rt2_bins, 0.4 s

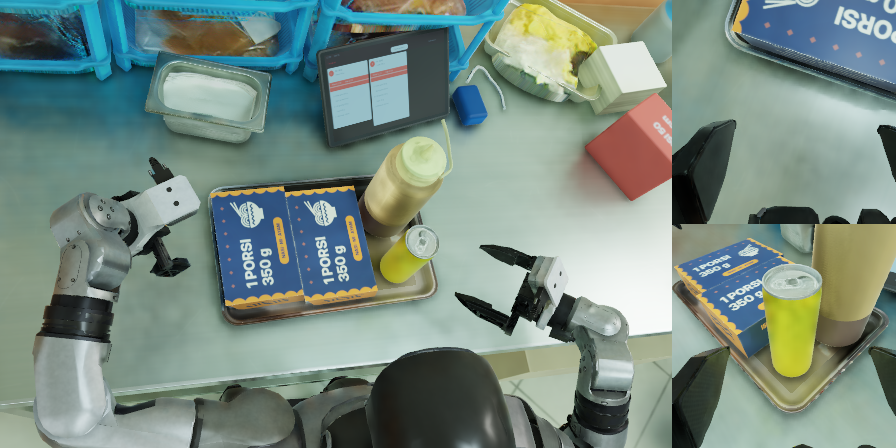R 206 -178 136, 55 76 -36, 81 -59 -2, 81. L 270 233 100, 21 -48 -85, -91 -41 1, 81. Camera -3 194 849, 36 -23 -91, -7 -97 22

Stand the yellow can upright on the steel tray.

1 128 128 128 128 128 128 0 128 128 128 128 128 128 1
